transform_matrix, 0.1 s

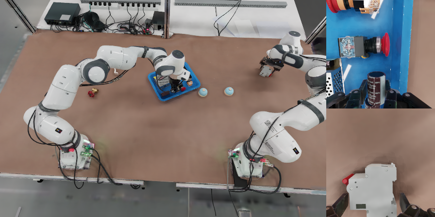R 661 -782 15, 0 1 -100, 45 89 0, 83. L 425 -70 36, -4 1 -100, -87 -49 3, 29. Camera -307 -29 1182, 45 2 -89, 5 -100 0
right matrix: -0.893 0.450 -0.003 0.661 0.450 0.893 0.005 -0.782 0.005 0.003 -1.000 0.015; gripper: 0.083
left matrix: 0.487 -0.872 -0.040 0.425 -0.873 -0.488 0.006 -0.070 -0.025 0.032 -0.999 0.036; gripper: 0.029

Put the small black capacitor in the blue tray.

right matrix: -0.894 0.449 -0.004 0.661 0.449 0.894 0.004 -0.782 0.006 0.001 -1.000 0.015; gripper: 0.084
left matrix: 0.465 -0.886 0.003 0.438 -0.886 -0.464 0.007 -0.073 -0.005 -0.006 -1.000 0.018; gripper: 0.000
